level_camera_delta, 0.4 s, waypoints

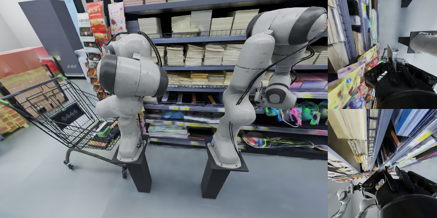R 506 524 804, -64 35 68, 24 94 -26, 35. L -252 374 830, -1 100 3, -17 2 -99, 14. Camera 689, -3 58 81, 100 6 0

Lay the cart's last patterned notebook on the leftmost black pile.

R500500500500500500501 L515485511505502498486
